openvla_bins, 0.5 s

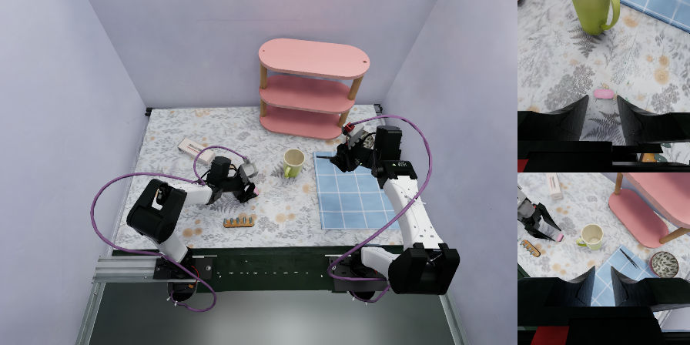R 260 -54 877, -58 -30 76, 73 -60 32, 31. L -26 64 1032, 80 -1 60, 40 76 -52, 58. Camera 949, -1 -51 -86

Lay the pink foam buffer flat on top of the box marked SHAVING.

128 128 128 129 129 128 83 127 128 128 128 128 128 166
